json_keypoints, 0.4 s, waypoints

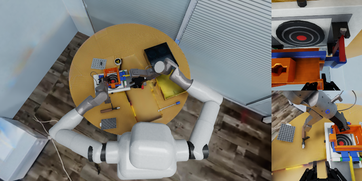R 401 70 243, -12 70 -71, 99 16 -1, 18. L 510 269 127, 70 11 -70, -16 99 0, 8. Camera 38 52 1227, 31 -1 -95, -2 -100 0
{"right": {"points": [415.4, -13.8, 327.3, 382.4, 67.1, 242.8, 420.4, 73.1, 242.5]}, "left": {"points": [426.1, 255.8, 211.3, 508.2, 283.1, 126.9, 512.7, 255.1, 126.9]}}

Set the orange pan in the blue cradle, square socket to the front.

{"right": {"points": [415.3, -13.9, 327.4, 382.9, 67.1, 242.8, 419.9, 73.0, 242.6]}, "left": {"points": [425.6, 256.0, 207.2, 508.2, 279.3, 122.8, 511.3, 259.5, 122.8]}}
